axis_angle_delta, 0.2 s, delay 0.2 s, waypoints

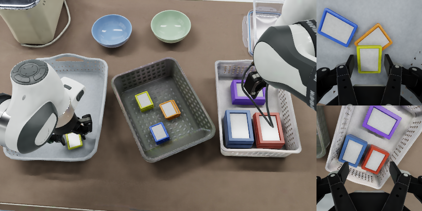R 453 -238 170, 0 -1 -100, 47 -88 0, 77. L 344 275 20, 1 0 -100, 36 -93 0, 56. Camera 11 -2 858, 48 4 -88, 8 -100 -1

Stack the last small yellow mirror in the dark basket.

right position: -0.1 0.0 0.1
left position: 0.1 0.1 0.2; rotation: 0.31 -0.68 -0.67 0.5; gripper: 5.7
